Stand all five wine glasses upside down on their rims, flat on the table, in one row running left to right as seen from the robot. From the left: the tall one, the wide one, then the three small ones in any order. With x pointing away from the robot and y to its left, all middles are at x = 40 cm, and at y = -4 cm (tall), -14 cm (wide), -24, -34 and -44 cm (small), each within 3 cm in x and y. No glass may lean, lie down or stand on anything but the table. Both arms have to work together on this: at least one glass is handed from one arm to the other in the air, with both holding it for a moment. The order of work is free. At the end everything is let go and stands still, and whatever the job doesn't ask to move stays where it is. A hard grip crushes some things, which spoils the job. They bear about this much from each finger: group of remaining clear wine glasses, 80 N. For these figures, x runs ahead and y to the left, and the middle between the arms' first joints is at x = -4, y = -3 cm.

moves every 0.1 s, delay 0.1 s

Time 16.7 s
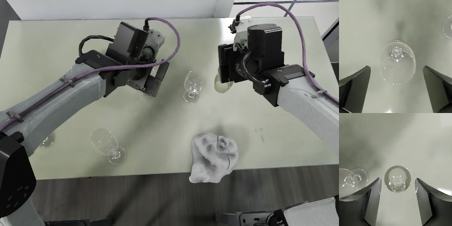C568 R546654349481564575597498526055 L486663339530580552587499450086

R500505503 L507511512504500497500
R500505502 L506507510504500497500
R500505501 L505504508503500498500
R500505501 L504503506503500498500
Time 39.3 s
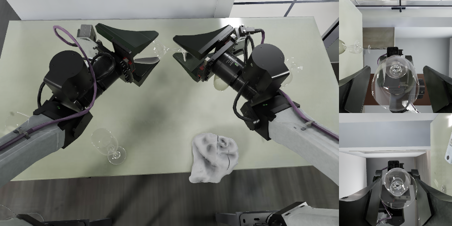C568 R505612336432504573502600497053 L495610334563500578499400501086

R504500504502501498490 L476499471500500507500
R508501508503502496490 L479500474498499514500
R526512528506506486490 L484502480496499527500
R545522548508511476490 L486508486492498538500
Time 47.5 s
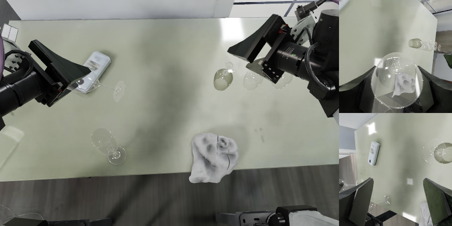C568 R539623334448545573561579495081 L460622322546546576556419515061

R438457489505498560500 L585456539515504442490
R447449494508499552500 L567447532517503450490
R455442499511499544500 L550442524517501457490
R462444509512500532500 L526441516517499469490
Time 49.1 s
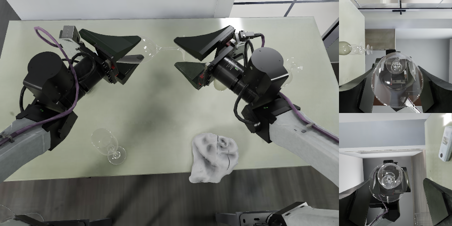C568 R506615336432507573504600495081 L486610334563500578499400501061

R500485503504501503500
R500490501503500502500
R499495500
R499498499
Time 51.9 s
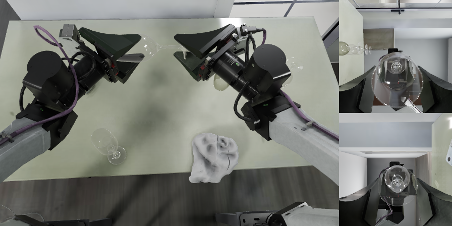C568 R505612337432502573501600498055 L486610334563499578499400500085

R501498499
R501497498
R501497498
R501497498
R501497499 L497501497
R501497499 L495501494
R501497498 L486502482
R501497499 L477502470499500501500
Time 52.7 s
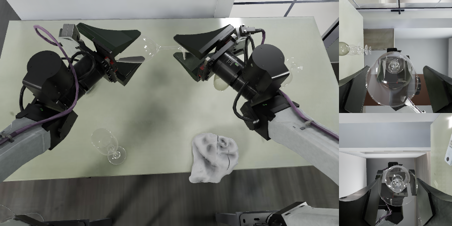C568 R505613337432503573502600498055 L486610334563499578499400500086

R501497499501499498490 L469503456501503507500
R502497500502499496490 L466504450503505513500
R505497502504497485490 L474511449505510526500
R508497506507495475490 L483522450505514536500
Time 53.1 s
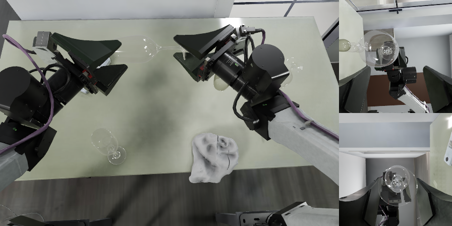C568 R505614337432505573505600498055 L475603321562497578507401490086

R511493508511492464490 L489530452505517545500
R515491510514490456490 L491530453505518550500
R517499507514489450490 L490527452507518552500
R518510505511488447490 L487530450507518552500
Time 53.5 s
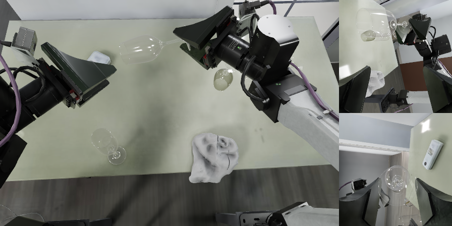C568 R508608342432518571539591515055 L472605310568517571546415476086

R519527505508489444490 L485541448506518553500
R522542508505490442490 L483549449506517554500
R524563509504492441490 L479553450507516555500
R525573509505492440490 L475552453509514555500
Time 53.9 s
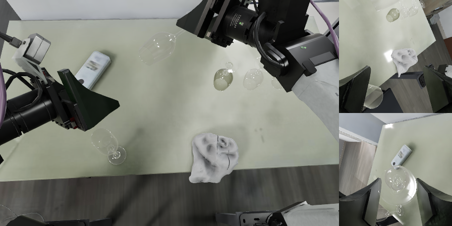C568 R512608346440538570574559532055 L471613295567542561573448455086

R524581507505492443490 L472545459510512550500
R524580509507492446490 L470539466510509546500
R522570510506494458490 L471529479507504535500
R520565508504496468490 L475523487504501525500
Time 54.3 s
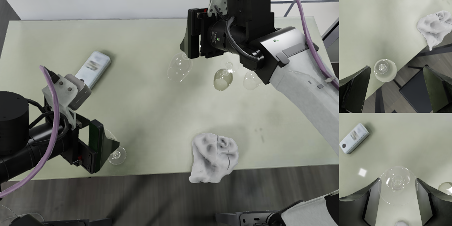C568 R517629346457558569589516542055 L468623284555560558578487439086

R514549508502497479490 L478517494501498516500
R509531509503498488490 L483513495499497510500
R504515509503499493490 L487511494498498507500
R502509508503499495490 L490510493498499506500
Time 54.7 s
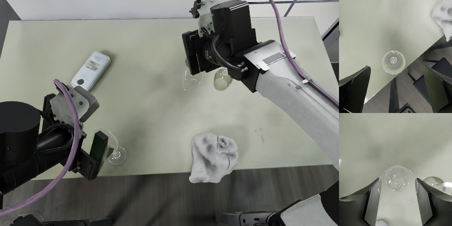C568 R520640347465564569590502544055 L464625284548563560580497440086

R501508506502500496490 L491509493498499505500
R501509504500500496490 L492509493497499504500
R502510503499500496490 L493508494497499503500
R502511503499499496490 L495507496498499503500
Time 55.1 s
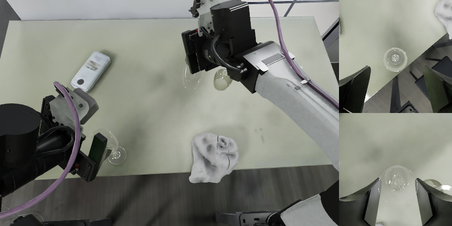C568 R520639348465562570590501544055 L463626283546565560580499440086

R502510503499499497490 L497506498
R501508502 L498505499
R501504501 L499504499
L500503499
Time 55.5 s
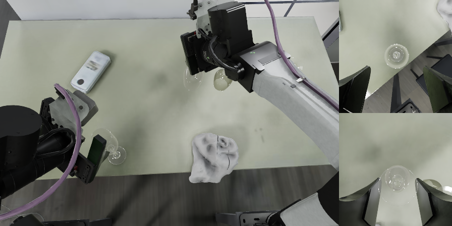C568 R521642348466564569589499545055 L462627282545566560580500441086

hold
hold
hold
R501504500 L503510503
R501507500 L505520506
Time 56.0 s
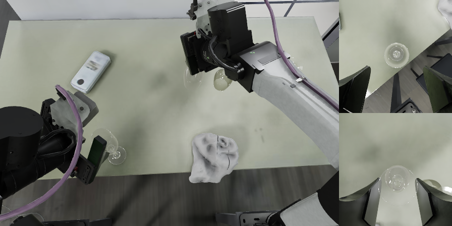C568 R520642348466563569589499545055 L462628282544567559580500441086

R501510500 L508529510
R501511500 L511528515503500497500
R501510501 L514523519504500495500
R501511501 L515519520505500495500
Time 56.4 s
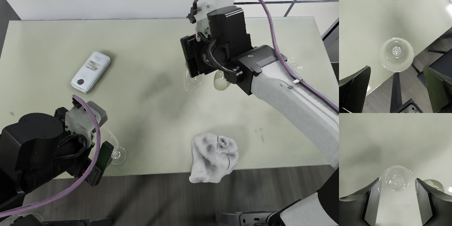C568 R521645348466564569589499545055 L462641282542572556580500441086

R500509502 L515513520506501495500
R500508502 L514510518505501495500
R500505502 L512504515505501495500
R500504501499500500490 L511499513505501495500
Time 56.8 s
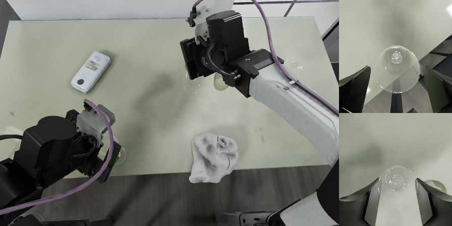C568 R521647348466563569589499545055 L464648284542571557580500440086

R501504500 L509496511504501496500
R501504499 L508495509503501496500
R501504499 L507495508503501497500
R501504499 L506496507502501497500
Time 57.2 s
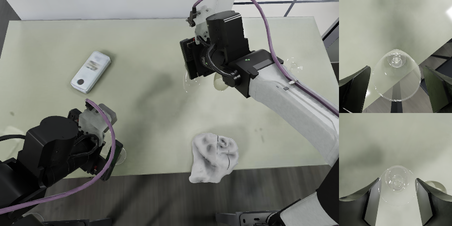C568 R520647348466563569589499545055 L464648285543569558580500440086

R501504499 L506496507502500497500
R500504499 L505497506
R500503499 L503497504
R500504499 L502498502
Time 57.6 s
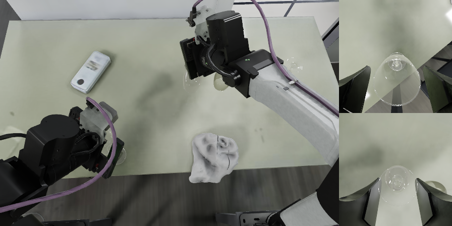C568 R520647348466563570589499545055 L465647287544567560580500441086

R500504499
R499503498
R499503498
R500503498
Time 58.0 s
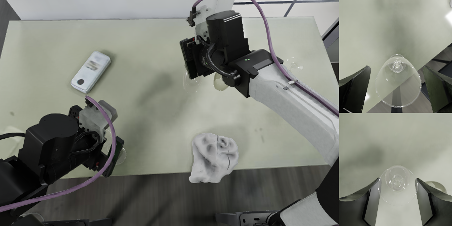C568 R520647349466563570589499545055 L466647288545567560580500441086

R501503498
R501503498
R500503497
R500503497499500499528 L500500499500500500460
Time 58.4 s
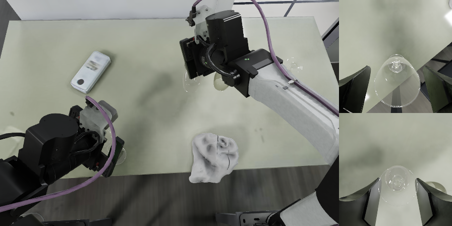C568 R520647349466563570589499545055 L466647287545567560580499440086

R501503498499500499528 L500500499500500500460
R502503498499501499525 L500500500500500500460
R502498498 L499500500500500501460
R501493499 L499500500500500501460
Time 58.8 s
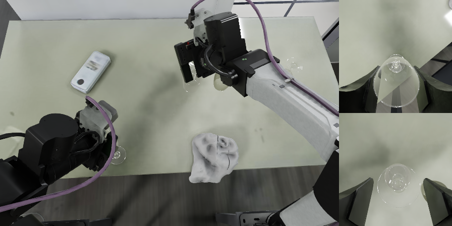C568 R520650348467565568589499545082 L466647287545566560580499440051

R501493499 L499500500500500500460
R501493500
R502490497 L500497499
R504488496 L499493499
R508476488 L499477500
R511464480502501502500 L500460501499500499490
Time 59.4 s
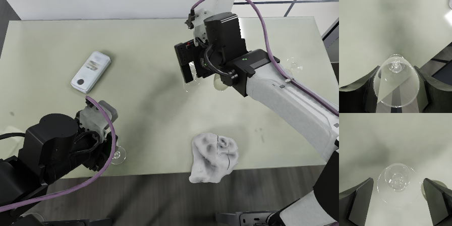C568 R521649348467566567589499545082 L466647287545567559580499440051

R512453475500502508500 L503439510497497490490
R511449473498503514500 L505426518496494481490
R504456476493505526500 L507435527492490470490
R499461480489507537500 L512447529487489462490
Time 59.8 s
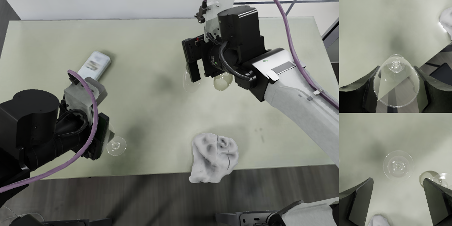C568 R524635341463562569590506543082 L466628294549562562584487447051

R493462482486508546500 L518467532485489455490
R488463481485507551500 L524471537486489450490
R483460484487507555500 L528471542490489447490
R481455487490507557500 L527474545491489446490
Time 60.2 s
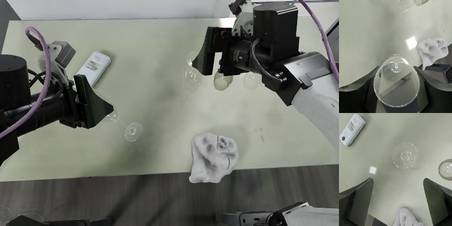C568 R525629336448555566584548526082 L468624306560550562578446469051

R480456489492507558500 L526474546491488445490
R481457490493507558500 L524469548493486444490
R483459491494508558500 L521463549495485445490
R486458493495508558500 L518458549496485445490
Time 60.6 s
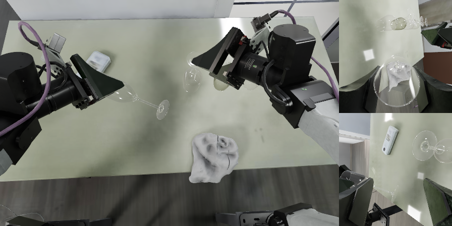C568 R521628332435536567552585504082 L474627320567531567547412494051

R487455496499507552500 L513456543499486451490
R487452499502506546500 L509457537500487457490
R480451505506503533500 L504458525504490469490
R472460510507502523500 L502462515506493479490
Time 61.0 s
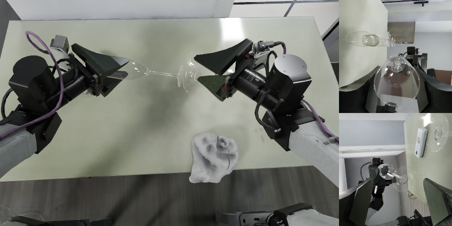C568 R518623331432514572513599494082 L477623332565512575511401506051

R468472515506501514500 L501469507507495487490
R468477520505502509500 L500476505506497491490
R476473519507503507500 L500483504505497494490
R484473516508503506500 L500486503504497496490
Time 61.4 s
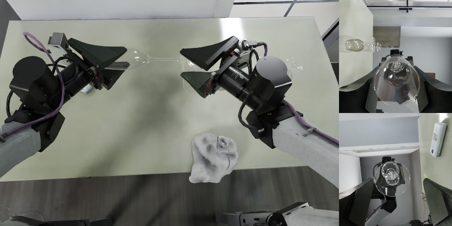C568 R508622334430510571507599492082 L477618333564504576502400504051

R492477511507503506500 L500490502504498497490
R496480509506502505500 L500493502503499498490
R496481507506502505500 L500496501
R496482506505501505500 L500497501
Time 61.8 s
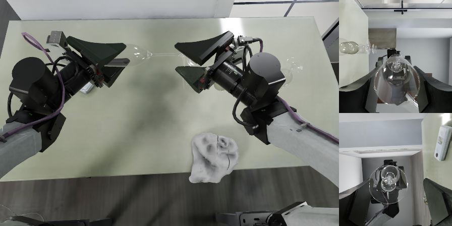C568 R507621335431508572505600494082 L477616334563501577499400501051

R496483505505501504500 L499498501
R496484505505501504500
R497485504504501504500
R498488503503500503500
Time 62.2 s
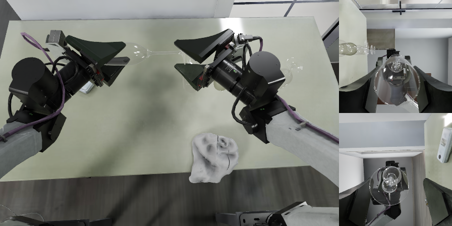C568 R506618336432505573503600496082 L477615334563499578499400500051

R499492501
R500496500
hold
hold
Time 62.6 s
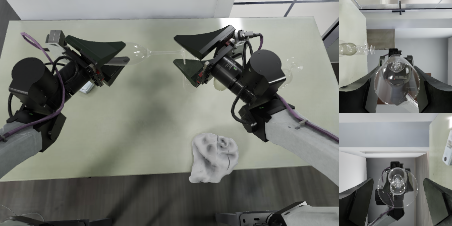C568 R506616337432502573501600498082 L477615334563499578499400500051

R500502500
hold
R500502500
R500502500
hold
R500502500
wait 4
R500501499500500500460
R500501499500500500460
R500501499500500500460
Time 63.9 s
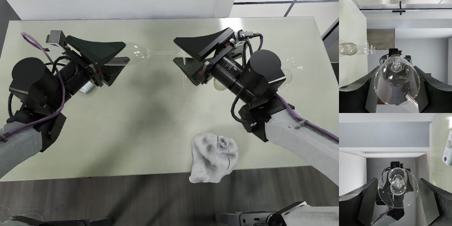C568 R505616337432502573501600498055 L477615334563499578499400500051

R500501499500500500460
R500501499500500500460
R500501499500500500460
hold
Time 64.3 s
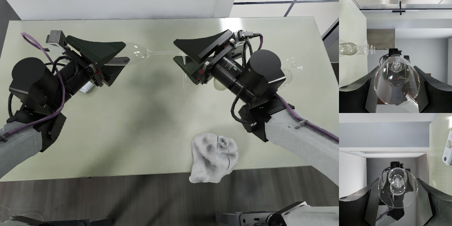C568 R505616337432502573501600498055 L477615334563499578499400500051

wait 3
L501500500500500500536
L501500500500500500536
L500500500500500500532
hold
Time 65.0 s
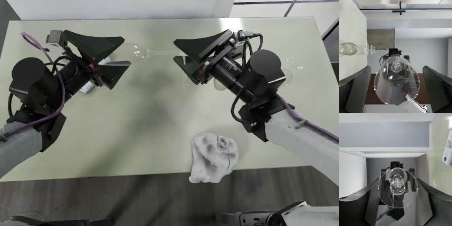C568 R506616337432502573501600498055 L477615334563499578499400500086

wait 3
L498500497
L496500494
L486501482
L476501470
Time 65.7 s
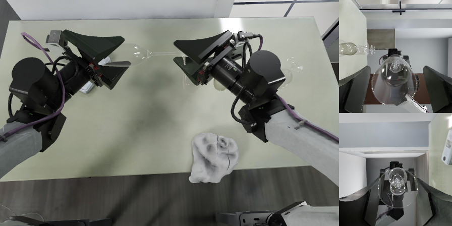C568 R506617337432503573501600498055 L476615334563499578499400501086

L459501458
L449500452500501501500
R499499501501499498490 L448503457499503501500
R499498501502499496490 L453508463498505501500
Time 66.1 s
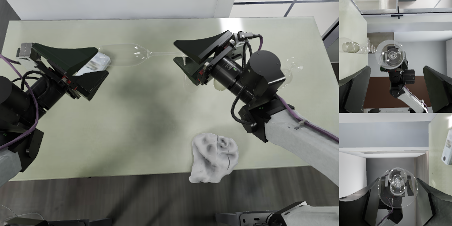C568 R506617337432503573501600498055 L459612323558497582498400497086

R496499504506496486490 L472512473496507501500
R493499506509493476490 L488515478495508501500
R489496510512489465490 L501513482496508500500
R488498510514487458490 L505511484497507500500
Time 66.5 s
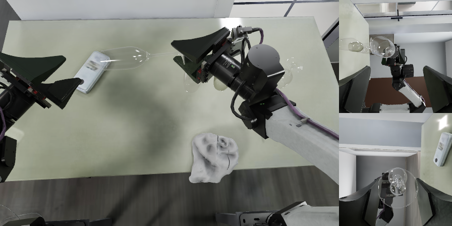C568 R504615339430508571518598507055 L450612319560498580499400498086

R488507509514485452490 L504510488497505500500
R489520505512485448490 L502508490498503500500
R489528502510484445490 L502508491498502500500
R492530501510484445490 L501508491
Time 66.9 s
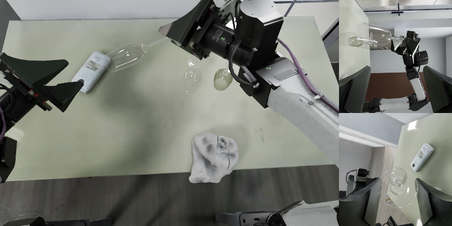C568 R498612344428525565555578530055 L450613318562498579499400499086

R497535502511486444490 L501506493
R502540503512487444490 L500503496
R504546503511488445490 L501502498
R507549504511489446490 L500502499
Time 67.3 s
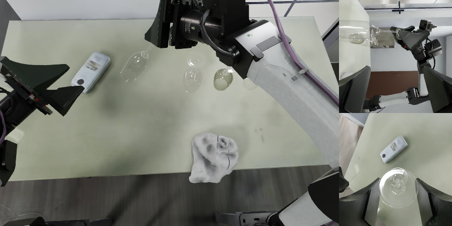C568 R492619346437548561578539550055 L451614316563499578499400500086

R511545503509491456490
R515539502507494465490
R517525501504497477490
R515513503503499486490
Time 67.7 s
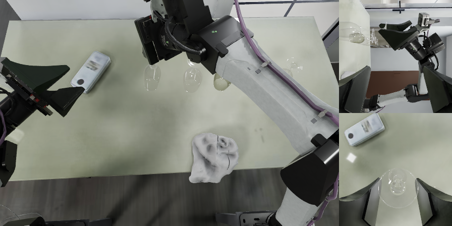C568 R492631347451563561581506559055 L451615316563499578499400500086

R512506501501499491490
R509505499500500493490
R508505499499500494490
R507505498498500495490
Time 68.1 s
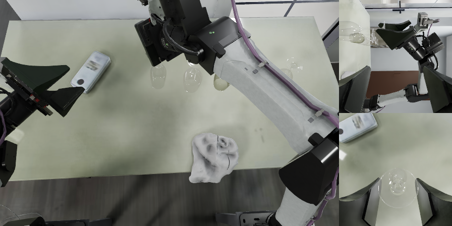C568 R493631348453563562581502559055 L451615316563499578499400500086

R507505498498500495490
R506504498498500496490
R504502499
R502499500
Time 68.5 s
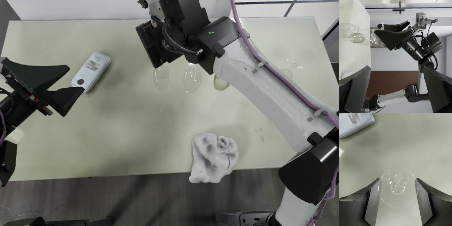C568 R495633347455566561580500560055 L451615316563499578499400500086

R501497501
R500497501
hold
hold
